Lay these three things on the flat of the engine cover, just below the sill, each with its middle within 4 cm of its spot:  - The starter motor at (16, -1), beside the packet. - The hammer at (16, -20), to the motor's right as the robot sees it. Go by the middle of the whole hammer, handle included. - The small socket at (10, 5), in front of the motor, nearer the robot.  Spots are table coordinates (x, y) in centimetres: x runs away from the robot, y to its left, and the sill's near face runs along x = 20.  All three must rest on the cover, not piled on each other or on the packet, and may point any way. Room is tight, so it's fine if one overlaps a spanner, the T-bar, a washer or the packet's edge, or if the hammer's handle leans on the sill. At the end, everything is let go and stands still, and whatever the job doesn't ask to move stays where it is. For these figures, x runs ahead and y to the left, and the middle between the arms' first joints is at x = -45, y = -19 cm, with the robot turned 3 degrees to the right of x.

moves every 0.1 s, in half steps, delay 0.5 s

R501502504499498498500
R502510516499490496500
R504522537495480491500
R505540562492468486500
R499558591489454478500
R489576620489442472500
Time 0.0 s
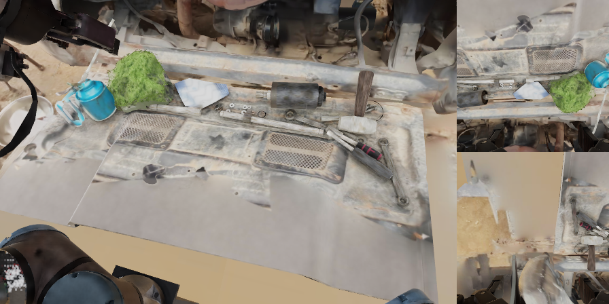C562 R607589298511589545403499526088 L433588346514588545404500529087

R469596647487430466500
R444616672487420462500
R412634688488412458500
R420608649491430467500
R389620652493426464500
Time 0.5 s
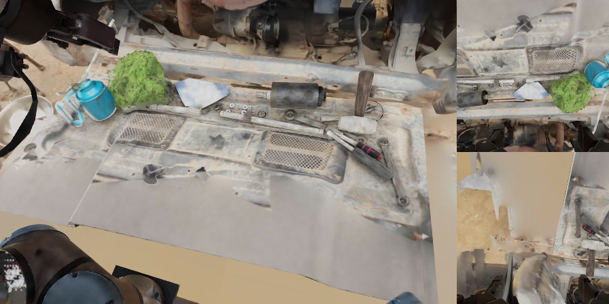C562 R608594306511589544401506511088 L433588346514588545404500529087

R357632652494422462500
R378608618496438467500
R346624622497430465500
R313638615498426462500
R343612588499440470500
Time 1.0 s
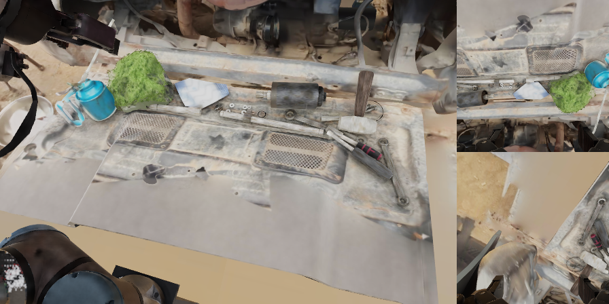C562 R598611331510590543407524471088 L433588346514588545404500529087

R313624581502434465500
R292632566503432464500
R331604546502446471500
R312612534504444471500
R308612519504444471500
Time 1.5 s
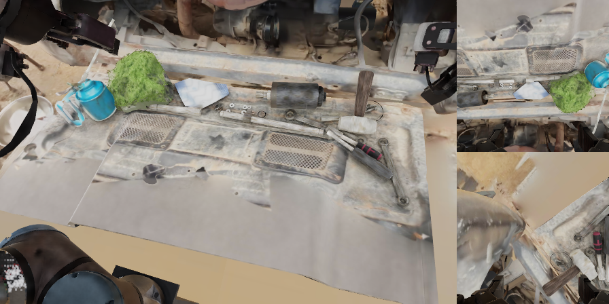C562 R576630350511589545430539440088 L433588346514588545404500529087

R301614506506442470500
R309608494506446472500
R334594487506454476500
R376570486506466483500
R418546489504478488500
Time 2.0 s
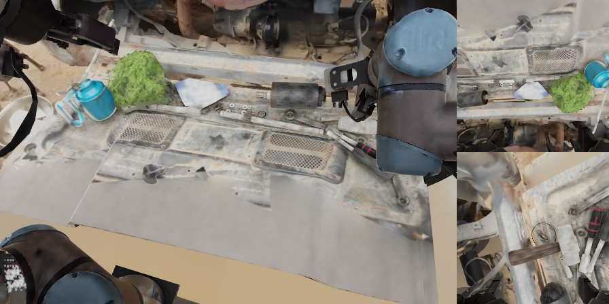C562 R549647358510586549458549423088 L433588346514588545404500529087

R454526492502486493500
R477514496501492497500
R489508498
R496504500
hold
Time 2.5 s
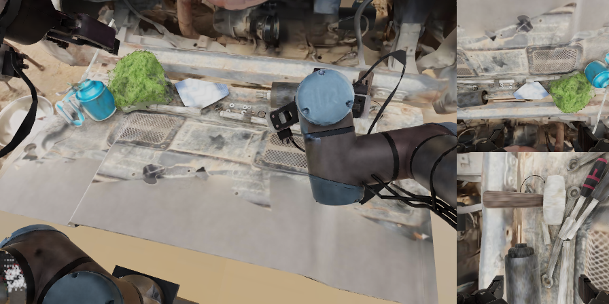C562 R524660357508584554484555418088 L433588346514588545404500529087

hold
hold
hold
R500504511
R499508520
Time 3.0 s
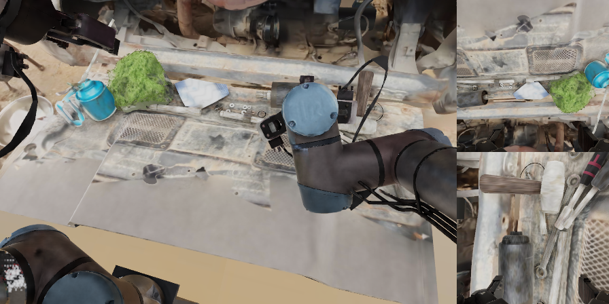C562 R521662357508583555488555418088 L433588346514588545404500529087

R497512531
R498510539
R498512544
R498512546498500501500
R497514546
R497514546
R497514546
R498514546
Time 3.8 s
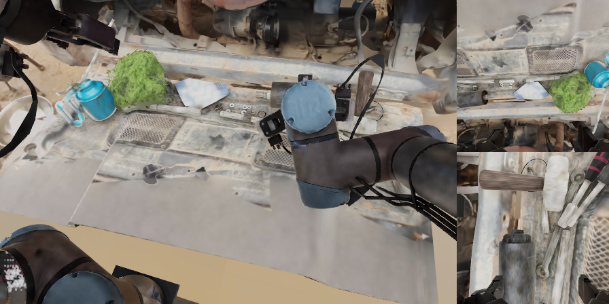C562 R521664360507583555488555417088 L433588346514588545404500529087

R498514546
R498514546
R498516544
R500518543497500499500
R500522539
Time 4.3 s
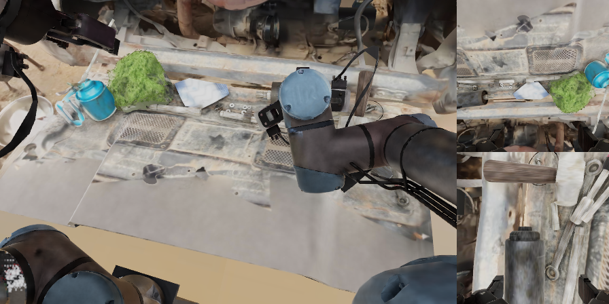C562 R520666367507584554488554417088 L433588346514588545404500529087

R501526536
R502530533
R503534531
R503536529
R503536529
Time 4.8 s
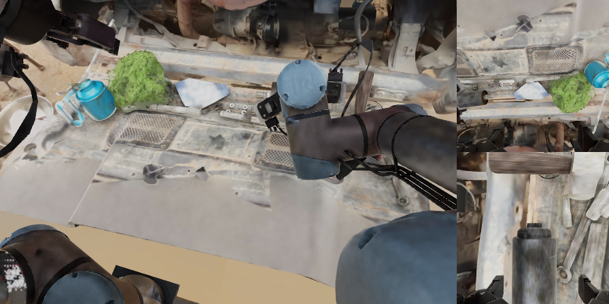C562 R520669373507584554488554417088 L433588346514588544404500529087

R505536528
R505536528
R504528522
R502518516500500500460
R502510510500500500460
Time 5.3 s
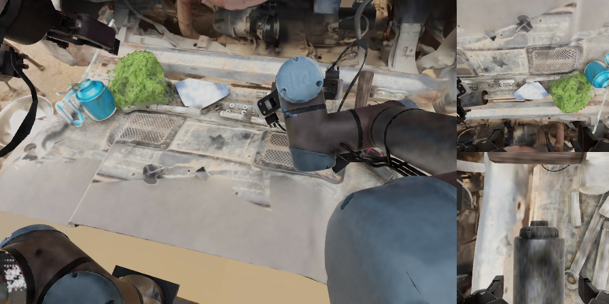C562 R520673377507585553488553416088 L433588346514588544404500529087

R500504506500500500460
R500500504
R501498504502502499460
R501500502500502500460
R501500502500502500460
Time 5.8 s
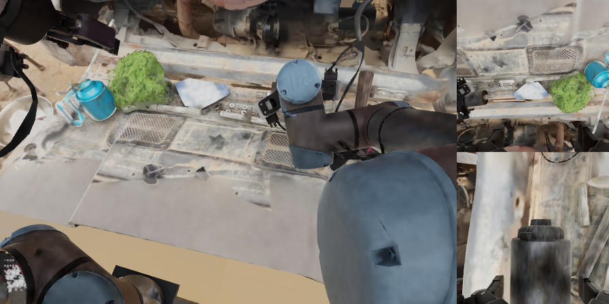C562 R520679381507585553488553416088 L433588346514588544404500529087

R501500502500500500460
hold
hold
hold
hold
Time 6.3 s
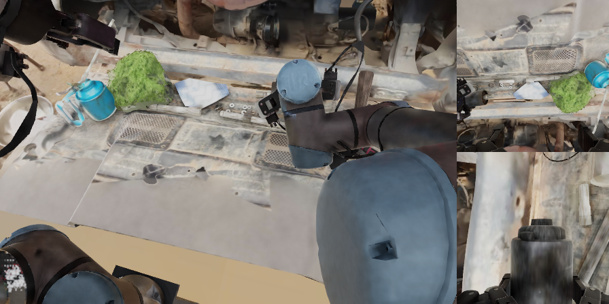C562 R520679381508585553488553416070 L433588346514588544404500529087

R493476498
R486452497
R471432496
R455412500
R461422504
R470442505
R482460505
R491474505
R496480506
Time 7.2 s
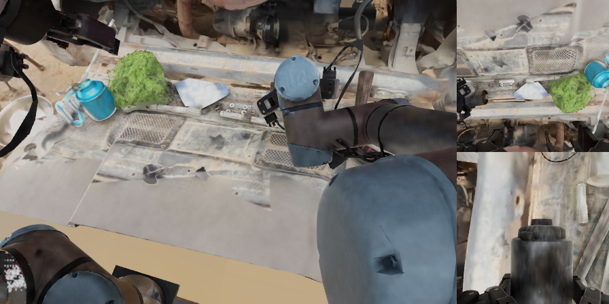C562 R518675380507585552489552416070 L433588346514588544404500529087

R498482505
R498484505
R498484505
R470492516503504501490
R406510534503512501490
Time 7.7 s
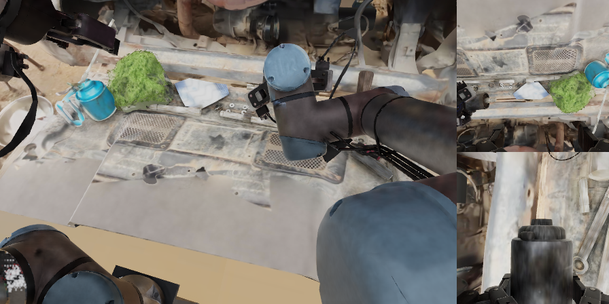C562 R515670380507585552489552416070 L433588346514588544404500529087

R341528549503518501490
R322542545502520499490
R355534535502516499490
R403522520502510499490
R446512510502506499490
R474504506
R489500504
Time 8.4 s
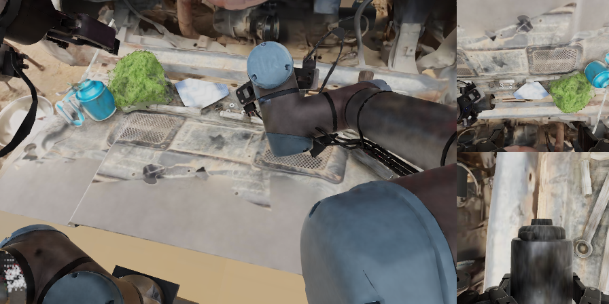C562 R503671384510585552484553417070 L433588346514588544404500529087

R494498502
R497496503
R499496503
hold
R501506504
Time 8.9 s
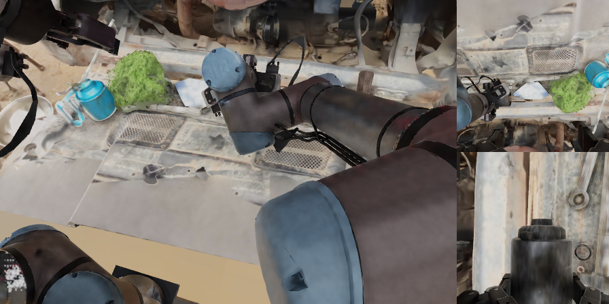C562 R491674386512585552481553418070 L433588346514588544404500529087

R500514506
R501524508
R502528510
R502522510500500500514
R503514507500500500512
R502508506500500500512
R501502504503500501512
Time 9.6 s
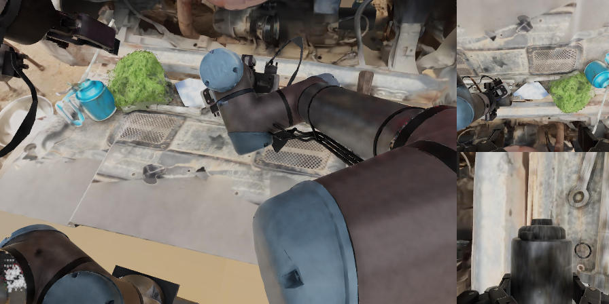C562 R491676387513585552481553418070 L433588346514588544404500529087

R501500502503500501510
R504506499
R503506497
R503506497
R503506497
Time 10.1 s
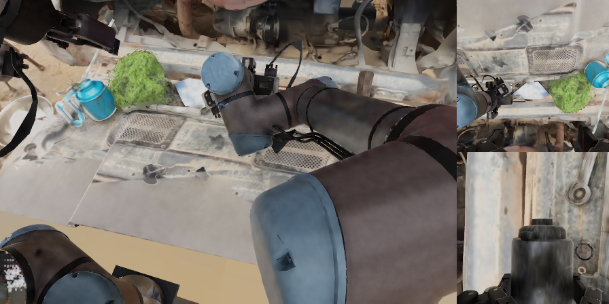C562 R491678388512584552481554418083 L433588346514588544404500529087

R503506497
R503506497
R503506497
R498468477
R493428455
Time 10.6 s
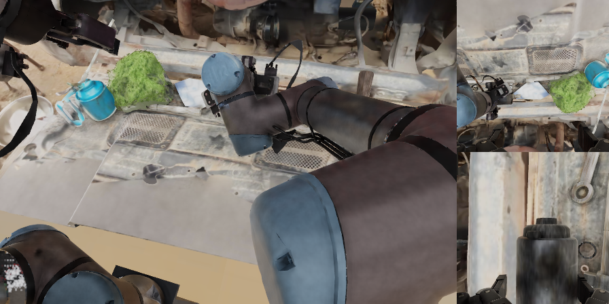C562 R491678388512584553480554418081 L433588346514588544404500529087

R498382449498500501480
R502350450500500500480
R505376464500500500480
R506410476
R503446486500500500492
R502472493
R499484496
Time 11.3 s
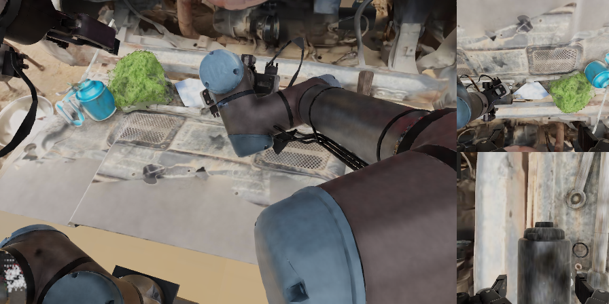C562 R491671385512584552480554418081 L433588346514588544404500529087

R499492498
R497494499
R497494499
R497494499
R522502496497498497500
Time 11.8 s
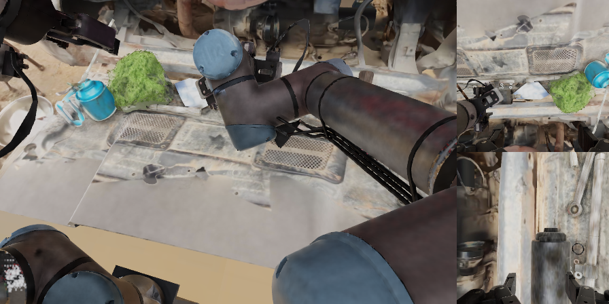C562 R492659381512584552480554418061 L433588346514588544404500529087

R582522485486494492500
R662548463472490487500
R734572435460484485500
R702562441465486488500
R719568417460484490500
R704566406461484494500
R674556411466486496500
R625540430476490499500
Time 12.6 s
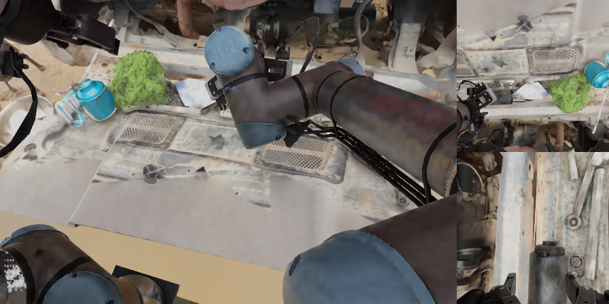C562 R504662379514587546485548414061 L433588346514588544404500529087

R577524455485494499500
R540512476492498501500
R519506488
R509502495
R504500499
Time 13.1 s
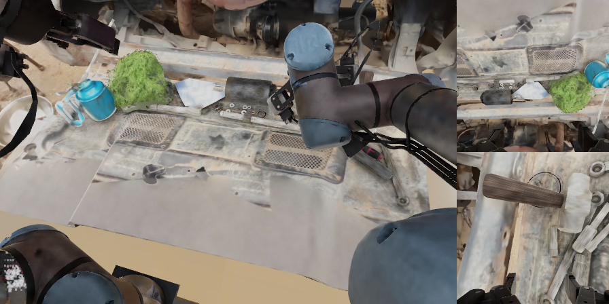C562 R534672366515594530494531405061 L433588346514588544404500529087

hold
hold
hold
R500502500500500500460
R501502502500500500460
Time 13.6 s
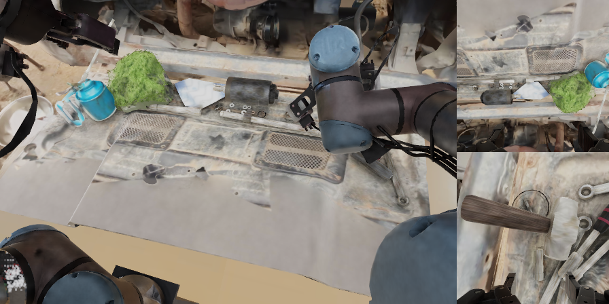C562 R539673363515595527494528404061 L433588346514588544404500529087

R501504502500500500460
R501506502
R501508504500500500472
R501510504500500500486
R501510504
R501510504
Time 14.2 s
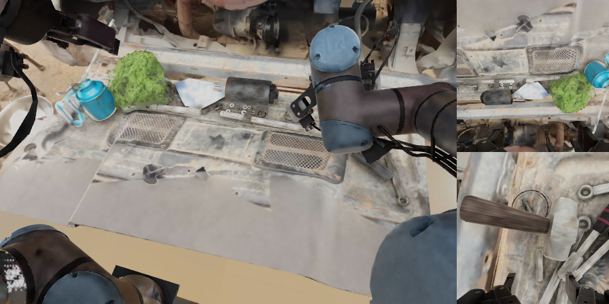C562 R539673363515595526494527404050 L433588346514588544404500529087

R501510502
R501510502
R501510502
R501512502
R501512502
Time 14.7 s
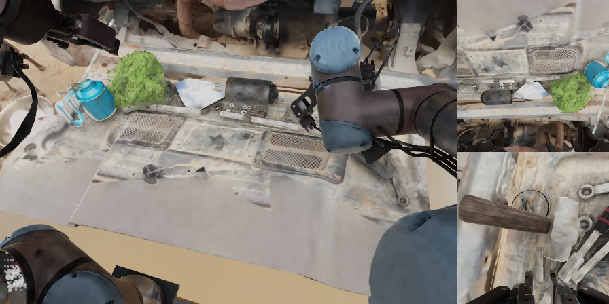C562 R540674364515595526494527404021 L433588346514588544404500529087

R501512502
R501512502
R501510502
R501510504
R501510504
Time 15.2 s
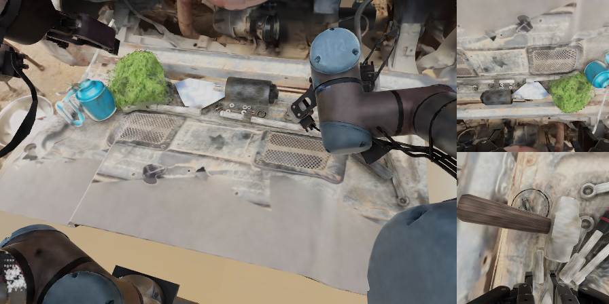C562 R540675364515595527494528404021 L433588346514588544404500529087

R501510504
R501510504
R501510504
R501510504
R501510504
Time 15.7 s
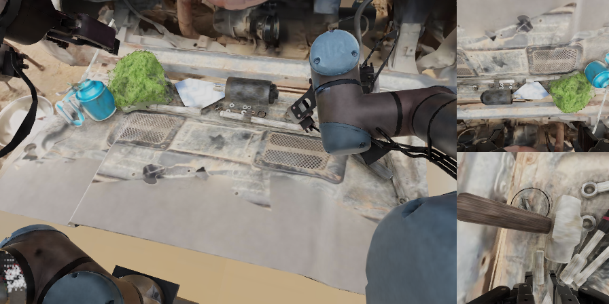C562 R540676364515595526494528404021 L433588346514588544404500529087

R501510504
R501510502
R501510502
R499510503
R501510502
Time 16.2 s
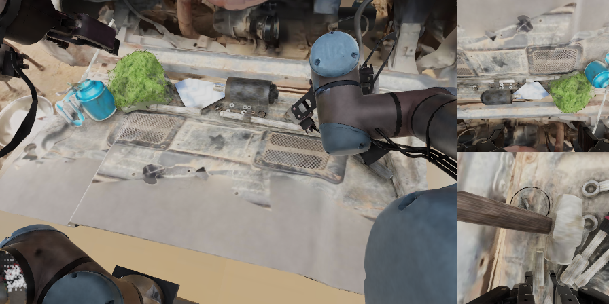C562 R540678364515595526494527404021 L433588346514588544404500529087

R501512502
R501512502
R501512502
R501512502
R501510502
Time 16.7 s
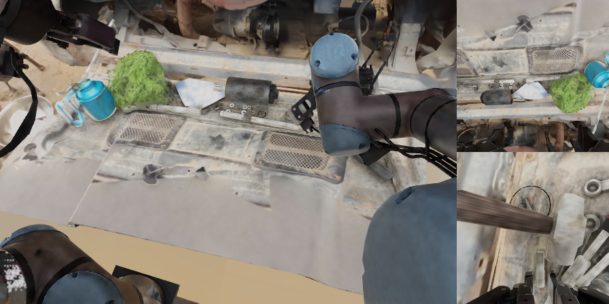C562 R540679365515595526494528404021 L433588346514588544404500529087

R501510504
R501510504
R501510504
R501510504
R501510504
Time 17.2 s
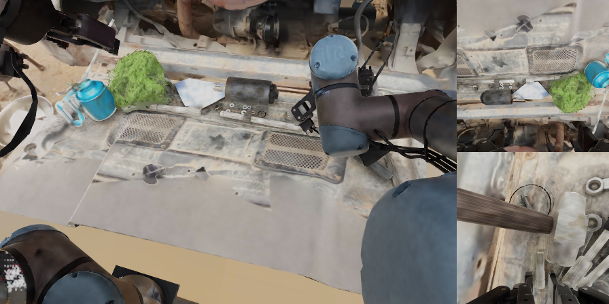C562 R540680365515595527494528404021 L433588346514588544404500529087

R501510504
R500510504
R500510504
R500510504
R501510504
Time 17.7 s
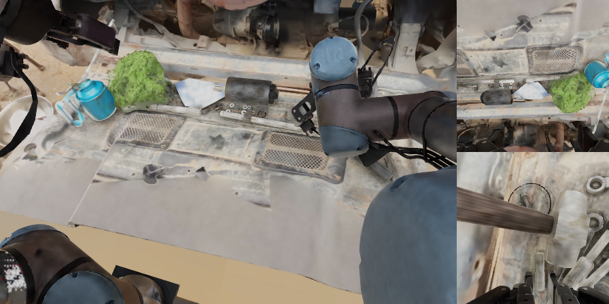C562 R540681365515595526494527404021 L433588346514588544404500529087

R501508504
R501508504
R501508504
R501508504
R501508504
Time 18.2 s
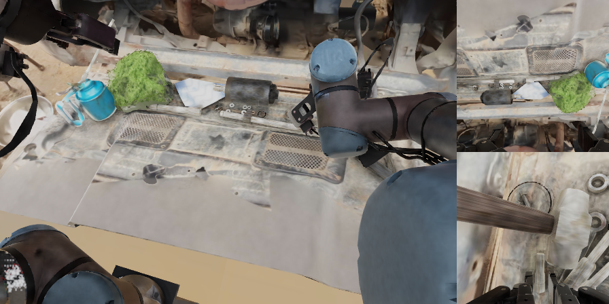C562 R540683366515595526494527404021 L433588346514588544404500529087

R501508504
R500508504
R500508504
R500508504
R500506504
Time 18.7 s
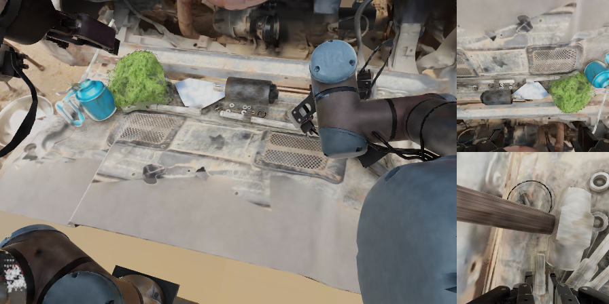C562 R541684366515595526494527404021 L433588346514588544404500529087

R501506504
R501506502
R501506502
R501506502
R501508502
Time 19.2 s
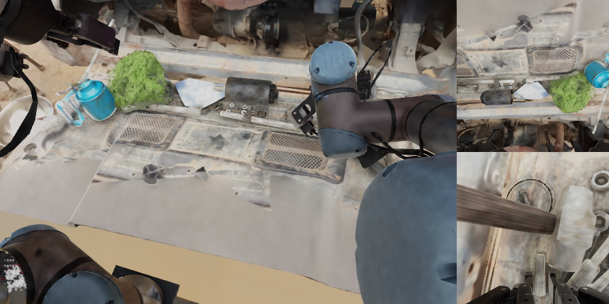C562 R541685366515595526494527404021 L433588346514588544404500529087

R501508502
R501508502
R501508502
R501508502
R500500500
R500500500
R500498500
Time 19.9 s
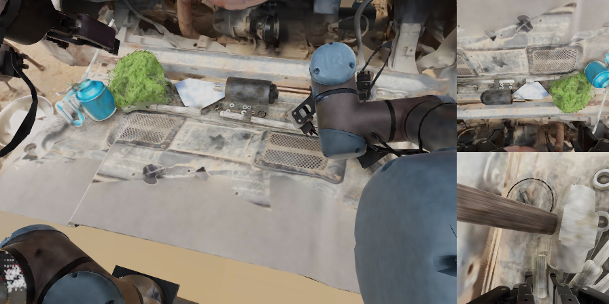C562 R541686367515595527494528404021 L433588346514588544404500529087

R500496500
R500496500
R500496500500500500479
R500496500500500500479
R500496500500500500479
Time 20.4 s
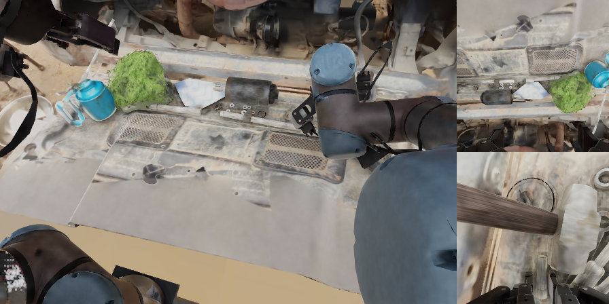C562 R541686367515595527494528404021 L433588346514588544404500529087

R500496500
R498496501500500500487
R498496501502500499487
R499496503502500499487
R499496503
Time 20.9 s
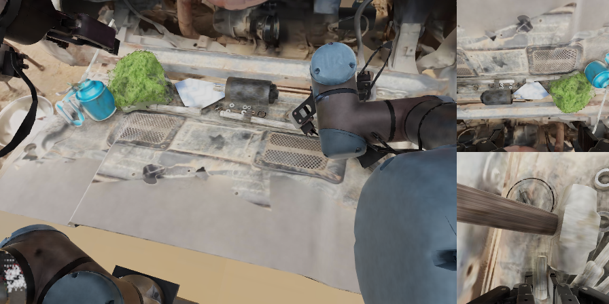C562 R541686367515595526494527404014 L433588346514588544404500529087

hold
hold
hold
R491470493
R483444485501502502490
R466424479502506506490
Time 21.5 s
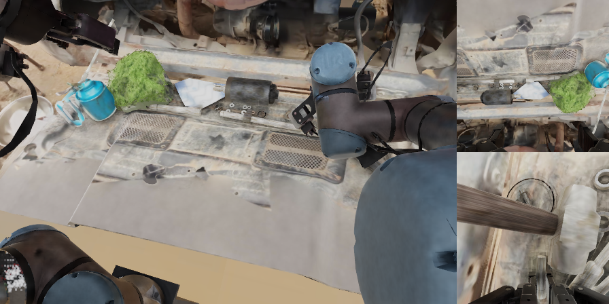C562 R541686367515595527494528404013 L433588346514588544404500529087

R450412476504510509490
R436408478505514513490
R426408479506518517490
R420406482507520519490
R418406482507520519490
R437428486506516515490
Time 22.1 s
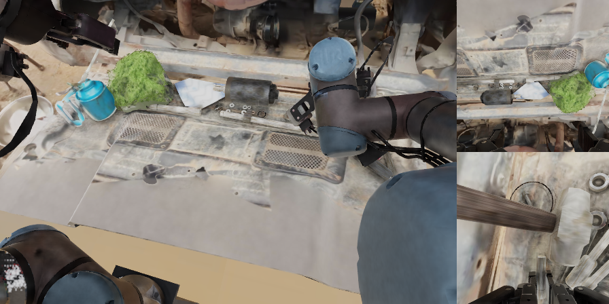C562 R539680366514595527493528404013 L433588346514588544404500529087

R456450491504510509490
R474472495502506506490
R487486499
R494494500
R498496501
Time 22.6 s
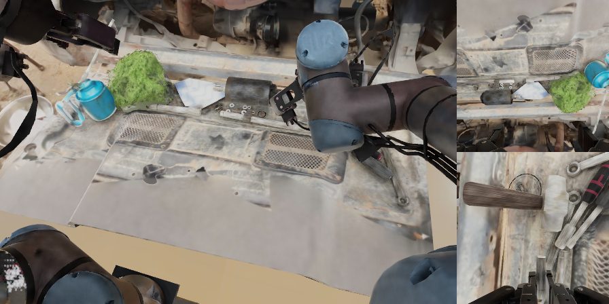C562 R527665362509595530481531407013 L433588346514588544404500529087

hold
hold
R486498508
R452500525496500501490
R397502550
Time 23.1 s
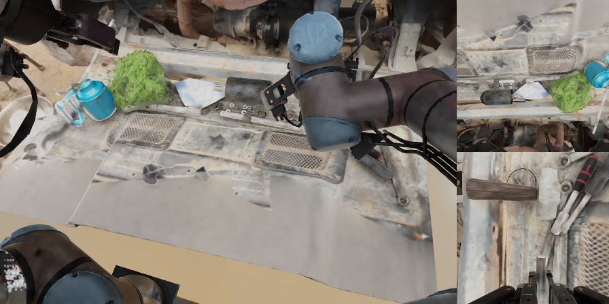C562 R524662362507595530478531408013 L433588346514588544404500529087

R336510570493500503490
R277516582491500504490
R309516565493500503490
R278522558493500503490
R259530542492500501490
R241536529492500501490
R294530517494500500490
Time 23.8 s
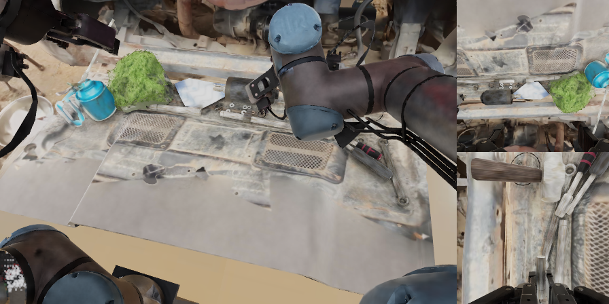C562 R514661367506595529478530407013 L433588346514588544404500529087

R313530504
R357526497
R402520495
R438514496
R467510498
